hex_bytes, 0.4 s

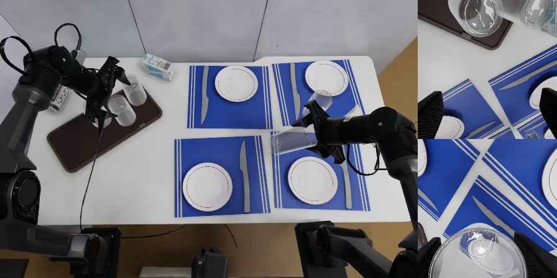R 244 655 264, -40 87 29, 51 48 -72, 62. L -239 648 365, 28 94 19, 37 -29 88, 85. Camera 863, 0 93 36, 100 0 0

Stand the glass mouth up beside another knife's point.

B73A598E753DBEC623C9EC647B9910A13CA3717299
